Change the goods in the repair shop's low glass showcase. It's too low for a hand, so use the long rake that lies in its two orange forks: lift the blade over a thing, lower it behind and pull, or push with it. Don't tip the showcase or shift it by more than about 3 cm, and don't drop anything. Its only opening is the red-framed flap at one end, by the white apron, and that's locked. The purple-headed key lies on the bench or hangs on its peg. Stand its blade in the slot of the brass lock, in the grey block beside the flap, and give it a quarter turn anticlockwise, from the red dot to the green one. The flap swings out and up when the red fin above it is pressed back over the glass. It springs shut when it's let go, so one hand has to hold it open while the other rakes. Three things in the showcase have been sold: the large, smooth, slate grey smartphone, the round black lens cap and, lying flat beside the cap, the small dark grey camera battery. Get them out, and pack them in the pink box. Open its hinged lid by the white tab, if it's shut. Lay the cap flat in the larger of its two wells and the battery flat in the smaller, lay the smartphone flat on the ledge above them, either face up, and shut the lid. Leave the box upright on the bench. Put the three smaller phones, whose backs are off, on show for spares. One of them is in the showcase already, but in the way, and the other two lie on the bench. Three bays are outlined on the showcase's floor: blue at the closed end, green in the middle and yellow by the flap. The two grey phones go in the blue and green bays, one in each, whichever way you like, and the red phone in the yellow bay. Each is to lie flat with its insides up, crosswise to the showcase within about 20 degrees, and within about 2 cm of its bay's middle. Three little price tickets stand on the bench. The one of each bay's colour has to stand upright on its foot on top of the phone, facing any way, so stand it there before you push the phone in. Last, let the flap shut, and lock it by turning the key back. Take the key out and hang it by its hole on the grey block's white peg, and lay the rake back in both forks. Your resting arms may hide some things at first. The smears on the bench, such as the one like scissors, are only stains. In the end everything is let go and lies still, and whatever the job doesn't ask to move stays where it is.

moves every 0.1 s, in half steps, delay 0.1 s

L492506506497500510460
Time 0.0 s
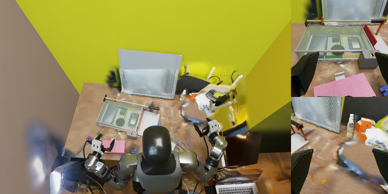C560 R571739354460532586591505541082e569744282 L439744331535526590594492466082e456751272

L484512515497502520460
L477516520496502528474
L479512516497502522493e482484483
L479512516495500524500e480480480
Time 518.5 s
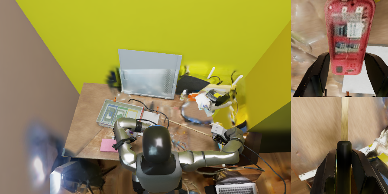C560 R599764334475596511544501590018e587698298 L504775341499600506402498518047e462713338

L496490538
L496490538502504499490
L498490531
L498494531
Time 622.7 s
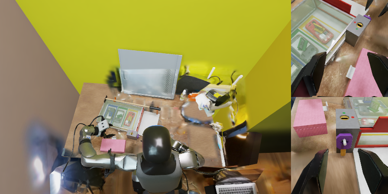C560 R485770338411539524527501596041e563748302 L443754344573563525534498406059e427705296

R512492499
R512494499
R512494499
R512494499
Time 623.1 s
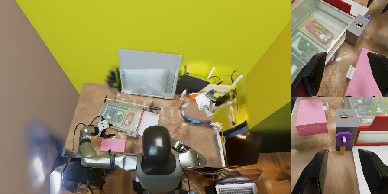C560 R487769337411539524526501596041e564747301 L443754344573563525534498406059e427705296

R510494500
R512496499
R512496499
R512494499
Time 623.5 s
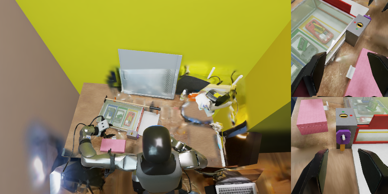C560 R489769337411539524527501596041e566747300 L443754344573563525534498406059e427705296

R509494498
R509494498
R509494498
R512496499
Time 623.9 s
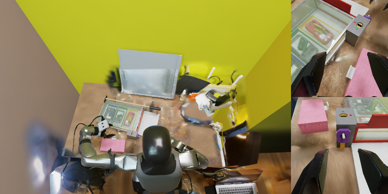C560 R490768336411539524527501596041e567746300 L443754344573563525534498406059e427705296

R510496500
R506496501
hold
hold
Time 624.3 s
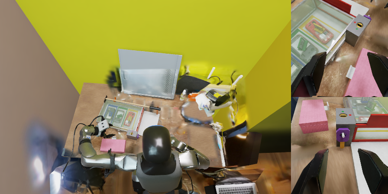C560 R491767336411539524527501596041e568745299 L443754344573563525534498406059e427705296

hold
hold
hold
hold
hold
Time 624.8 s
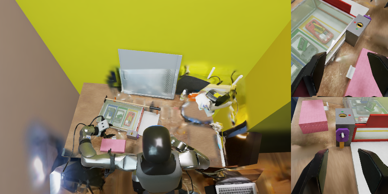C560 R491767336411539524527501596041e568745299 L443754344573563525534498406059e427705296

hold
hold
hold
hold
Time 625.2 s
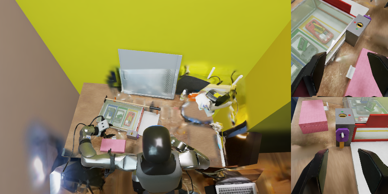C560 R491767336411539524527501596041e568745299 L443754344573563525534498406059e427705296

hold
hold
hold
hold
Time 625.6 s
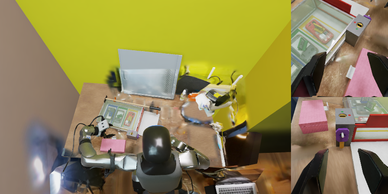C560 R491767336411539524527501596041e568745299 L443754344573563525534498406059e427705296

hold
hold
hold
hold
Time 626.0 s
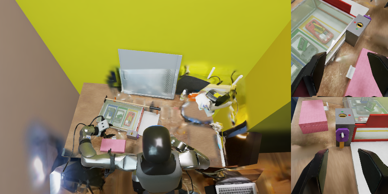C560 R491767336411539524527501596041e568745299 L443754344573563525534498406059e427705296

done
